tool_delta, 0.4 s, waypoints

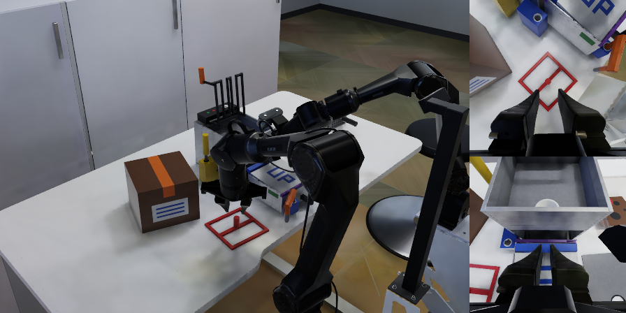R 89 668 1101, -43 78 46, 74 1 67, 12. L 4 674 892, 5 93 37, 99 0 -14, 31. Camera 762, 0 52 86, 100 0 0

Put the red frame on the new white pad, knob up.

R492500512500492500488 L500500500500500500499
